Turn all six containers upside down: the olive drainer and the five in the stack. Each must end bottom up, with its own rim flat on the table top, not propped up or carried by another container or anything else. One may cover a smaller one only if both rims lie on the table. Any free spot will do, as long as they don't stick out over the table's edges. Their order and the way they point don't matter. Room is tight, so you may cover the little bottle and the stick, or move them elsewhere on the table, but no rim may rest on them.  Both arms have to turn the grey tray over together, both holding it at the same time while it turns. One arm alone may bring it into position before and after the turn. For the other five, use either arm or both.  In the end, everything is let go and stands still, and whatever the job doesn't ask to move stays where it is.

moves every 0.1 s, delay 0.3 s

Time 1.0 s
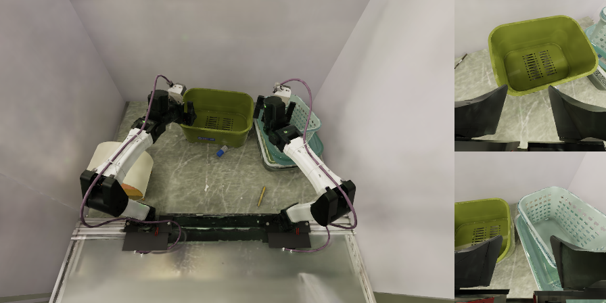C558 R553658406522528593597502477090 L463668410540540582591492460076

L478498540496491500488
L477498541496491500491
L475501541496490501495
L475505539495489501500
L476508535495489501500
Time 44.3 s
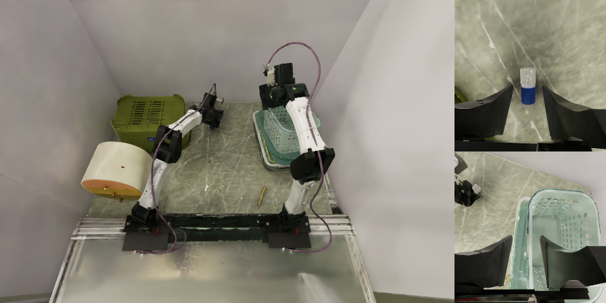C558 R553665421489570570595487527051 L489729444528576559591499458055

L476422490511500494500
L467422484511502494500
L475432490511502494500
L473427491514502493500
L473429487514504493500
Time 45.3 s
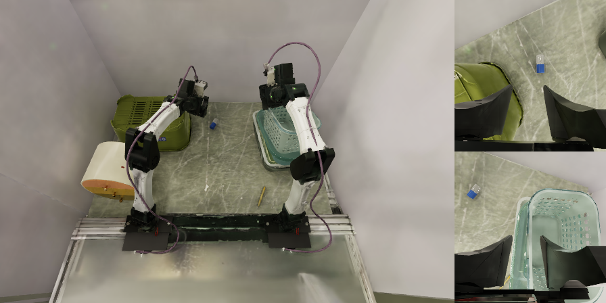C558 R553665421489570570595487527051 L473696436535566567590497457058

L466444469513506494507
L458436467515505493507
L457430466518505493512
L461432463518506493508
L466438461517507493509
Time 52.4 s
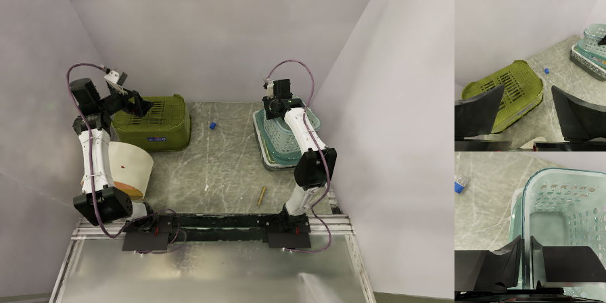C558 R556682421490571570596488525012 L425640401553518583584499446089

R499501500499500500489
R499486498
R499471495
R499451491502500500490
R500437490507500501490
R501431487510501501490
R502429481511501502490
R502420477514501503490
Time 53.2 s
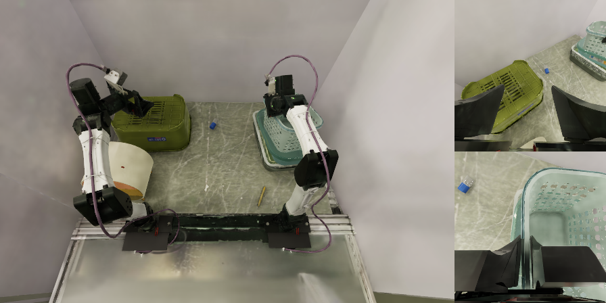C558 R556676419489571569596489526012 L425640401553518583584499446089

R502412476517501503490
R501431482514501503490
R495439485512501509490
R489448488510501514490
R478448486510501521490
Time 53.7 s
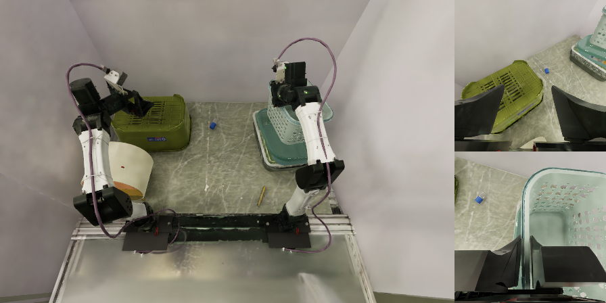C558 R557650414487560579596488525012 L425640401553518583584499446089

R470445485511501524490
R463452483510500525490
R457454479509499526490
R461457480509499523490
R461459480509500524490
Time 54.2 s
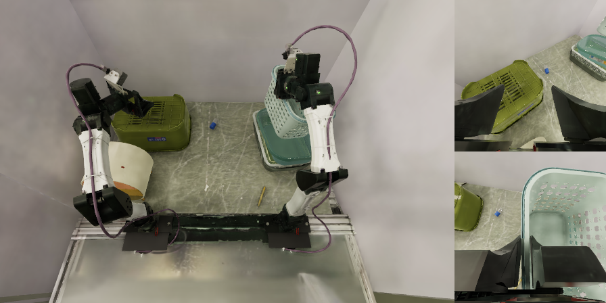C558 R552634410480549585598503521012 L425640401553518583584499446089

R459464483509501525490
R464471488507502522490
R462478489506502523490
R462480491505504525490
R468483494505504522490
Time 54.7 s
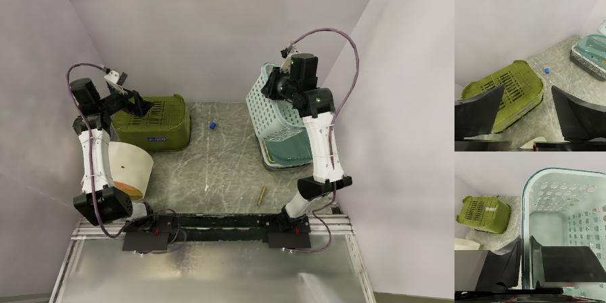C558 R538626401466541585593527524012 L425640401553518583584499446089

R465483492505504523490
R465482493506504525490
R468484494506504524490
R466487491505504525490
R465486492505504526490
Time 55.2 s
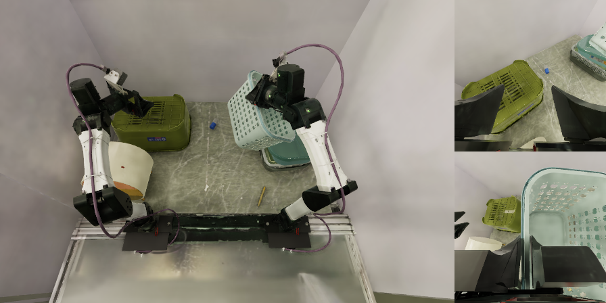C558 R524629394459536583586546523012 L425640401553518583584499446089

R467486492505504526490
R466488490504504527490
R466487490504504528490
R468486490504504527490
R467486488503504529490
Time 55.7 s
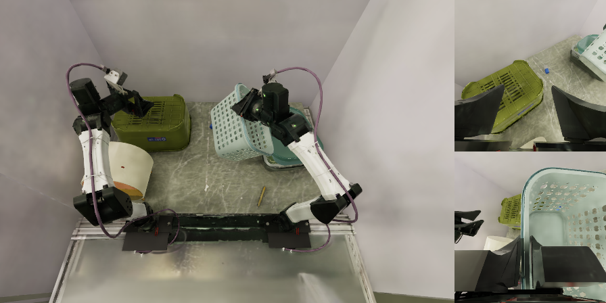C558 R512637388452532582575563520012 L425640401553518583584499446089

R467486488503504531490
R471483489503504529490
R470484488503504531490
R470483489503504533490
R474481490503504531490
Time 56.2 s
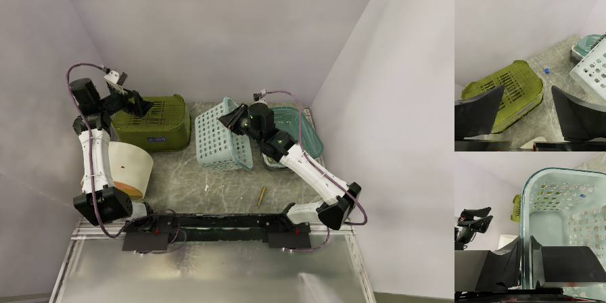C558 R500647381447526581561578515012 L425640401553518583584499446089

R474484490501504532490
R473484490501505534490
R477482493501505532490
R476491494500504532490
R475496497499505533490
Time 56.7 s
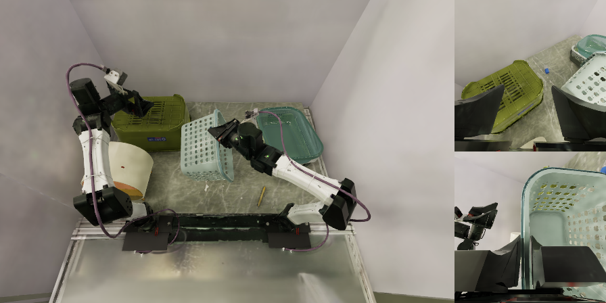C558 R490655375443517580543589511012 L425640401553518583584499446089

R479495499499505530490
R479502498498505531490
R484499500498505532490
R486496501499506533490
R490495502499505530490
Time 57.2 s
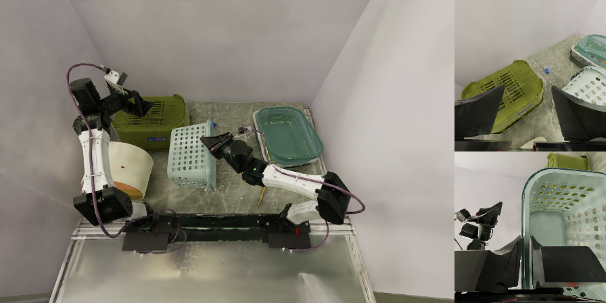C558 R482666371442509581524597506012 L425640401553518583584499446089

R493488502500505528490
R496483502500505527490
R497480502501504525490
R497482501501503522490
R497485500500503520490
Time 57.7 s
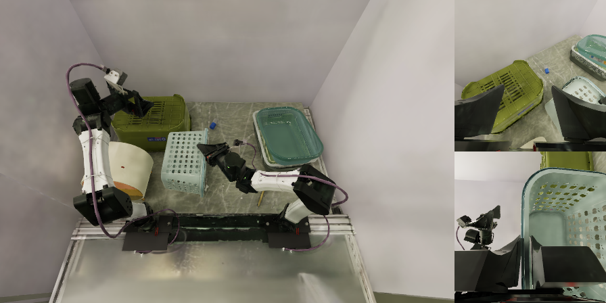C558 R478677371445503583507600501012 L425640401553518583584499446089

R497487500500503518490
R497488499500502517490
R497489499500502516490
R497488499500502515490
R497485498500502514490
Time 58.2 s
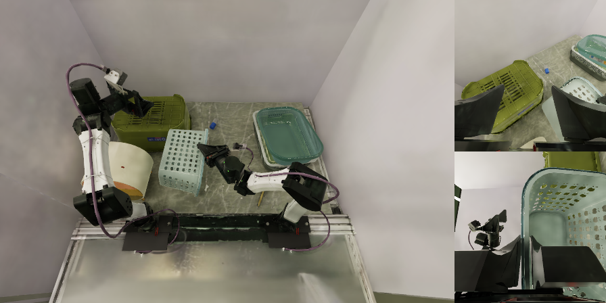C558 R478679372448498585496600500012 L425640401553518583584499446089

R497483498501501513490
R497483497501501513490
R497484498501501512490
R497485498500501511490
R497486498500500510490
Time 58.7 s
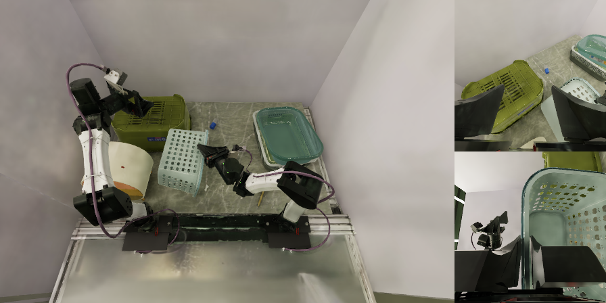C558 R478680372449496586492600500012 L425640401553518583584499446089

R497486497500500510490
R497486497500500510490
R497486497500500510490
R497486497500500510490
R497486497500500510490
R497486497500500510490
R497487498501500509490
R498489499501500507490
R499492501501501505490
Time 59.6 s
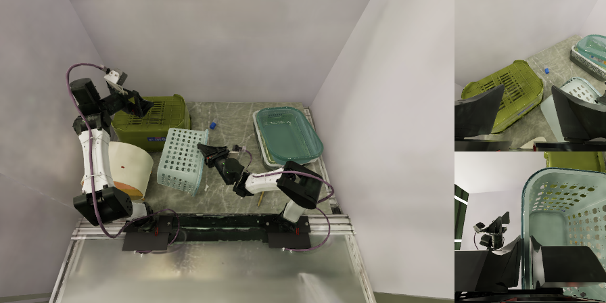C558 R478679372449495586489599500012 L425640401553518583584499446089

R499493501501501503490
R499494501
R498495501
R498495501
R498495501
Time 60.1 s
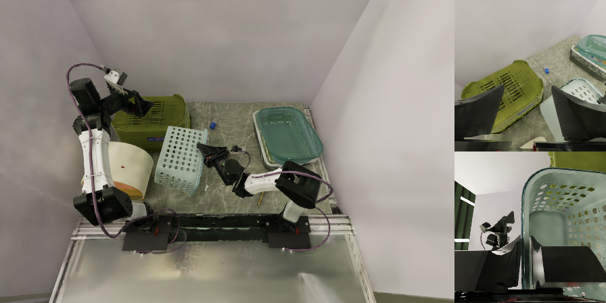C558 R478677372450492586484599500012 L425640401553518583584499446089

R498495501
R498495501
R498495501
R498495500
R499494500
R499494500
R499494501
R499494501
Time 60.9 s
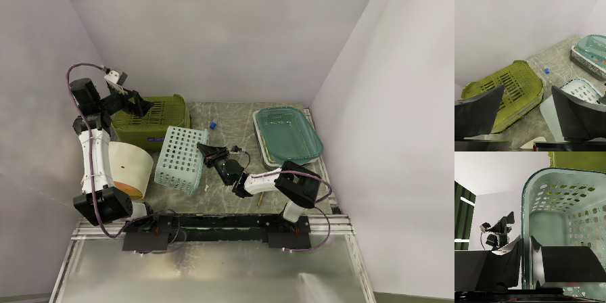C558 R478677372450492586484599500012 L425640401553518583584499446089

R499509502501498502490
R500525502501497502490
R500528502501497501490
R502533501500497499490
R504527500
R511521501501496500504
R518522502501495497500
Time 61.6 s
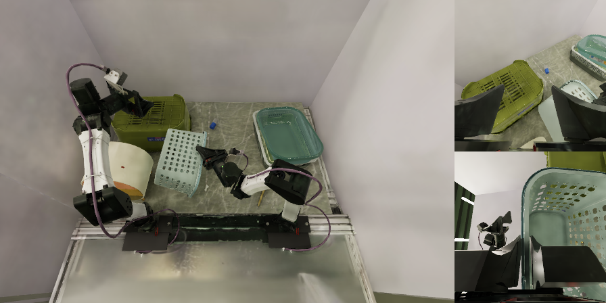C558 R476684372449491586483599500012 L425640401553518583584499446089

R531528502500492491509
R538534503500489485500
R530533501500490483500
R528536498500486480514
R523537493501482479505
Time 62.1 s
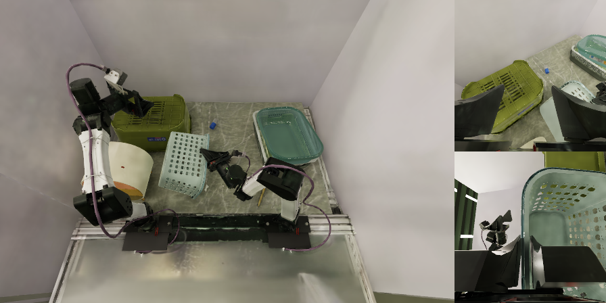C558 R480688372447487584478598501012 L425640401553518583584499446089

R519538491500482480500
R518539492500482480500
R513541488499481480504
R512542487498481480500
R510542487497484481500
